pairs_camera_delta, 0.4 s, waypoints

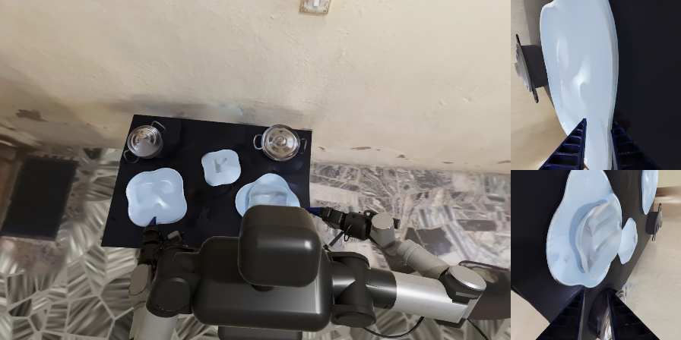R 212 161 1111, -77 -10 63, -53 -45 -72, 26. L -422 216 1200, -12 -60 79, 10 78 61, 27. Camera 1234, -1 -31 -95

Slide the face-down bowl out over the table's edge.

R: position x=+0 y=+0 z=+0 grip=+1 | L: position x=+7 y=+30 z=-67 rotation rx=+0.0 ry=-0.2 rz=+0.1 grip=-1
